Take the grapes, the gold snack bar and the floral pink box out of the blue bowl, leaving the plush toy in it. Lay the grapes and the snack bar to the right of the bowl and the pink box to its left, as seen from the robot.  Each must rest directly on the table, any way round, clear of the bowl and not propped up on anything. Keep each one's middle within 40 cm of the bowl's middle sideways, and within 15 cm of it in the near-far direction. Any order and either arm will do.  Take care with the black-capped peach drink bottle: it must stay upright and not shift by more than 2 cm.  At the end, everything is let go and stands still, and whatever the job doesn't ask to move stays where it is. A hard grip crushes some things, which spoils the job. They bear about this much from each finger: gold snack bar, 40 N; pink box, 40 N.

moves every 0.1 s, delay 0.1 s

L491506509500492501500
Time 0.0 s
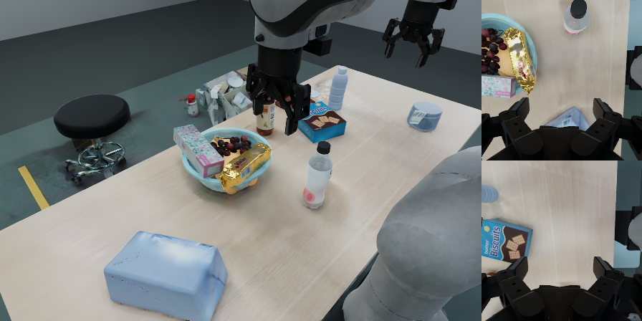C540 R615582456499600499562500421085e688499363 L516581378499600499562500421085e590498287

L482512518501484501500
L470521531501476502500
L465524537501470503500
L462525540501469503500
L463524539501468503500
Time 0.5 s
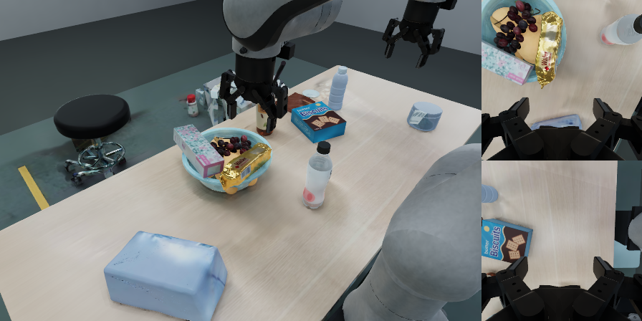C540 R615582456499600499562500421085e688499363 L504590390495600500588504453085e581492303

L461524538501468503500
L462524539500468504500
L462525540500468503500
L461525539501468503500
L462523537501469503500
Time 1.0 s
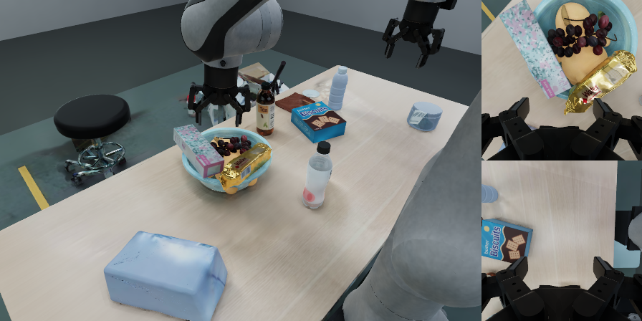C540 R615582456499600499562500421085e688499363 L484604411491600498599509514085e558492327

L465522535500471504500
L475516527500479503500
L483511518500486502500
L492503506500493501500
L497499501
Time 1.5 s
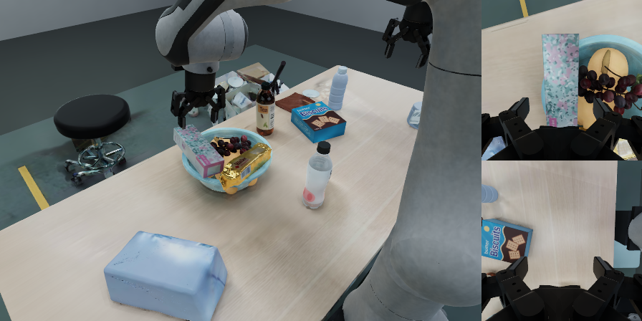C540 R615582456499600499562500421085e688499363 L470613425488599495585513552085e542499340

hold
hold
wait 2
L498517500499499501500
L496534501498499502500
L495545502
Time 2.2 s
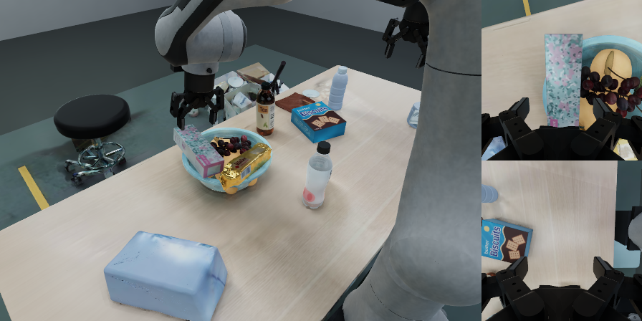C540 R615582456499600499562500421085e688499363 L470619424487599493584515553085e540501343

L494542501
L493526498
L495517498
L499507501500500501460
L500502501500500501460
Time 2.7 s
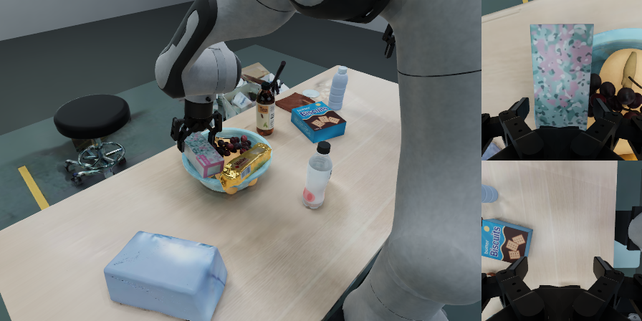C540 R615582456499600499562500421085e688499363 L468633424486599493584516553083e534506348

L500499501500500500460
L499500500500500500460
L499501500500500500460
L500501500500500500460
L500501500500500500460
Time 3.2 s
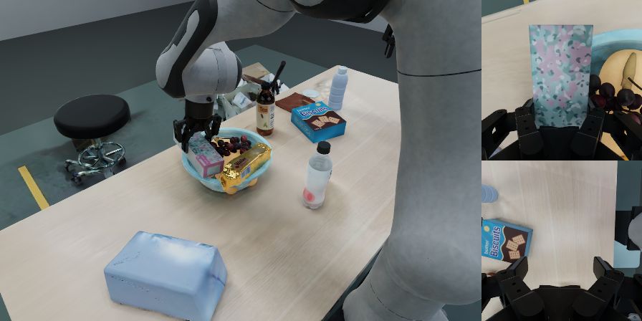C540 R615582456499600499562500421085e688499363 L468632424486599493583516553057e534506348

L500501500500500500460
L500487500
L500473500
L496466497
L493469494
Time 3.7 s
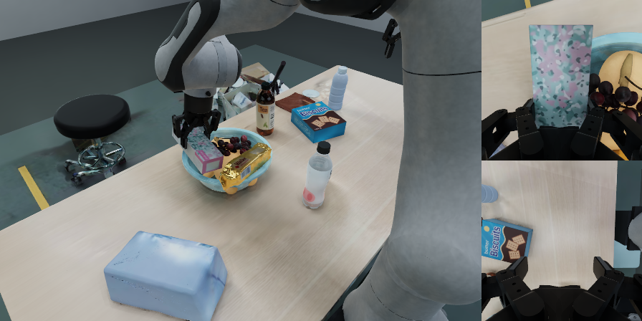C540 R615582456499600499562500421085e688499363 L467624424485599493583517553056e536504346

L494488496
L498498500
L503500502
L501498502
L500497501
